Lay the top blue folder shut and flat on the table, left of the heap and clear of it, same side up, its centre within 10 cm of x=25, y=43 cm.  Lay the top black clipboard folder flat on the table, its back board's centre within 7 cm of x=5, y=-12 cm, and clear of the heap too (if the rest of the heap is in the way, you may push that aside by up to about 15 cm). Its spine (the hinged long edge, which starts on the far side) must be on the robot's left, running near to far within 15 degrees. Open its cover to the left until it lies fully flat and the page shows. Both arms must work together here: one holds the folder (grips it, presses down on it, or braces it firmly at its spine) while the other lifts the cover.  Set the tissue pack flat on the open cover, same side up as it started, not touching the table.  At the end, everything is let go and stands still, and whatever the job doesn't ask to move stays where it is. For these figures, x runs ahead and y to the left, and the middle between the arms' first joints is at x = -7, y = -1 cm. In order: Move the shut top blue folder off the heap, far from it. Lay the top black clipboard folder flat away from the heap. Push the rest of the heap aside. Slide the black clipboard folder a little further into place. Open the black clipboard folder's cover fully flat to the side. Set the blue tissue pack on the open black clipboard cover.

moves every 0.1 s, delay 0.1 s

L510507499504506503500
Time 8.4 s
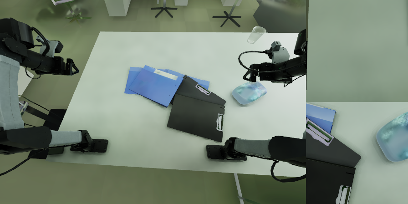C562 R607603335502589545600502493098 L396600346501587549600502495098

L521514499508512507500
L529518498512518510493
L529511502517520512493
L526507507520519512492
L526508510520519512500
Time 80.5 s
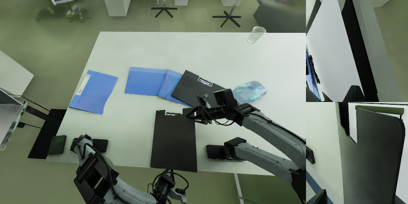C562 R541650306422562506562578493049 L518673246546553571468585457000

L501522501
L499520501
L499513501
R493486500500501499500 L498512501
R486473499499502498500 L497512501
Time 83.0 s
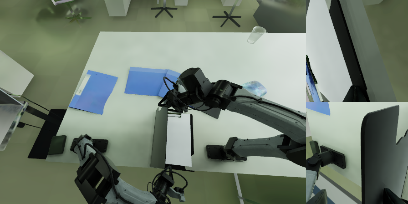C562 R505621310427568506568573491049 L515675245543556571463583458000

R498497501 L479440470494501487500
L476437470493501485500
L470441480492501484500
L464447491490502483500
L464452498489502483500
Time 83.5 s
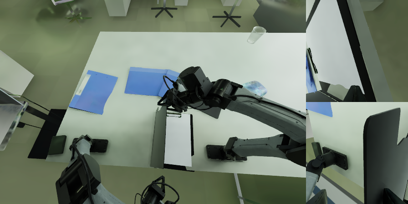C562 R504620310427568507568573491049 L502664236549558565466582453000

L468452498486502480500
L472453496484502478500
L470455498483502478500
L481461494486502481500
L483461498484502481500
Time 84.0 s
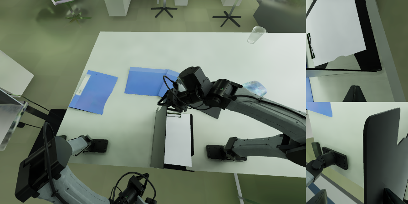C562 R504620310427568507568573491049 L486656239558560555473578444000

L481462503482502480500
L478462507483502481500
L482457512479502480500
L487457515476502480500
L492465513480501483500
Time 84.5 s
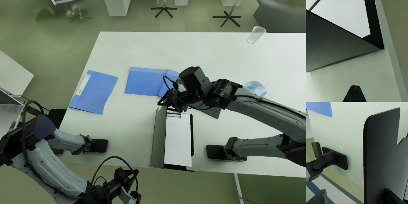C562 R504620310427568507568573491049 L475649244567561541481569430000

L501465518480501484500
L507467524480501486500
L506470525482501487500
L509465525481503486500
L511466523480504486500
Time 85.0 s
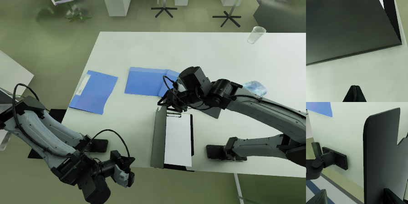C562 R504620310427568507568573491049 L473643256573563528487552415000

L511470524482504488500
L511467523482505487500
L511467522481507487500
L511467525481507486500
L510465523481508486500
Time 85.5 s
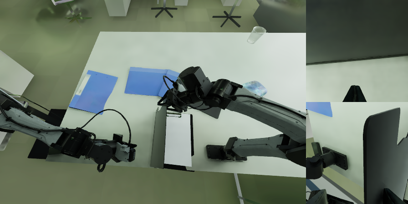C562 R504620310427568507568573491049 L475640273575564516494530405000

L511465518483510485500
L510466513485510485500
L510464507488510485500
L511463504491510485500
L511464504494508486500
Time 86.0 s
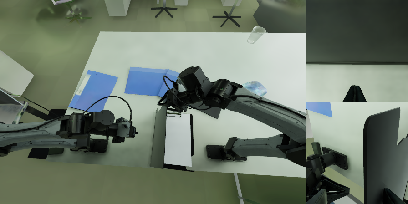C562 R504620310427568507568573491049 L475638283578563500493508401000

L511461505497507485500
L512459505499505485500
L511458506501504485500
L511459507501503485500
L511461509502502486500
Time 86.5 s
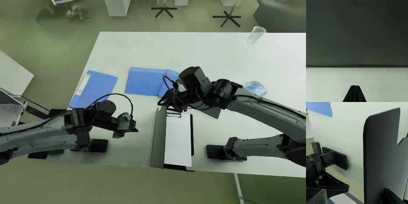C562 R504620310427568507568573491049 L476637285579561491490498400000

L510462509502502486500
L510463507504502487500
L509463504505502487500
L509464503507502488500
L509465503507501488500
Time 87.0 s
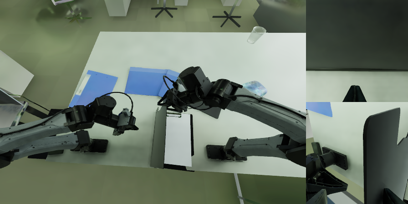C562 R504620310427568507568573491049 L476636287580558487489493401000

L509466505507500489500
L508467505507500489500
L507470504507500490500
L504480503505499493500
L502491502502499497500
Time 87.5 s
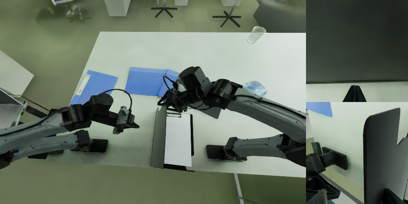C562 R504620310427568507568573491049 L478628287585551489488500401000

L501499501
L500502501
L500502501
L500502501
hold
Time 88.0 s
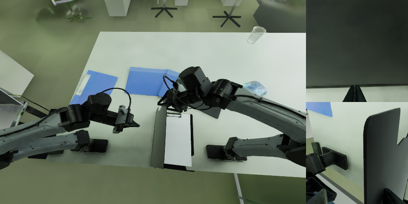C562 R504620310427568507568573491049 L478627288586550490488501401000

hold
hold
hold
R485500501
R470499503
R465499504
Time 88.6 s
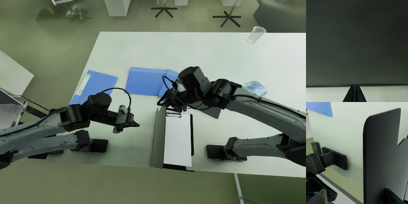C562 R502620310428569506568573492049 L478628288586551491489501401000

R462498506
R461496508500503502500
R463494509500504502500
R475495507500504502500
R489497506500504502500
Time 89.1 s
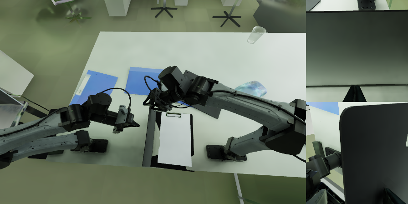C562 R486621311428570505569572493049 L478628288586551491489501401000

R507500517500505501500 L490505505
R517502528500507500500 L481509511
R525504536500507500500 L472514514
R523504532500506499500 L475516506500503501500
R525507528500504499500 L475521500499505502500
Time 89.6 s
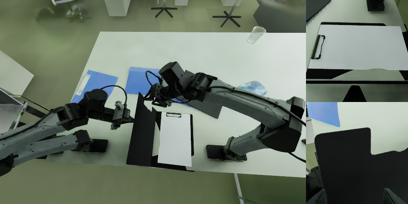C562 R491621321429570512569572488049 L473628295587549496495502400000

R526509525499503498500 L474522500498505502500
R530511528498503497500 L469525505498504502500
R526511523498503497500 L476521501498504501500
R527512522497503497500 L477522498498505501500
R527513522497503497500 L477524499497504500500
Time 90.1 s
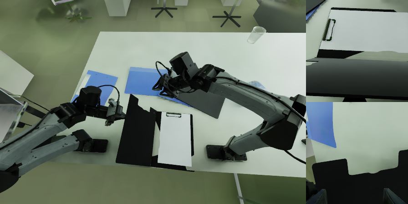C562 R500622332432571517569570485049 L464635300586551498496503400000

R530515527497503497500 L473527504497502500500
R525514523497503498500 L479522499497503499500
R526513521497503498505 L481524498497503499500
R528511520497503498505 L481528500497502498500
R533511524497503498500 L477533505497499498500
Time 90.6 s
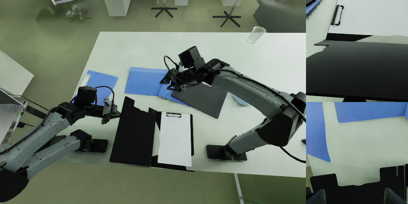C562 R509624342435573521570569481053 L455642306586551503501504400000

R527511519497503499500 L484526500497501498500
R528510518497503499514 L488523498498501497500
R529507517497503500514 L490522498499501496500
R535509520497503500508 L487527501499498496500
R529508517497503500500 L491520499499499496500
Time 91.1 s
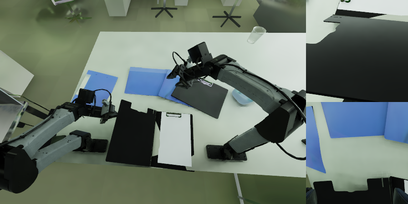C562 R522627352438574524570567475067 L448654311584553507508501400000

R530508515497503500514 L493518498500500495500
R530506514497502500514 L495518498501499495500
R536506516497503501507 L493523499500498495500
R530505514498503501500 L496517496500499495500
R531506512497503501513 L498515497500500495500
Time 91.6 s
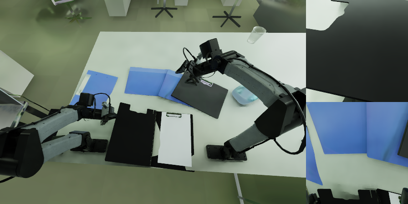C562 R535629360441575528569566469081 L444664313583554511513500401000

R532506511497503501513 L499515497501500495500
R538506513497503501508 L499519495500499495500
R532505510497503501500 L500514494500500495500
R532504508498503502500 L498509495500500495500
R532503506498503503500 L495507496500500495500
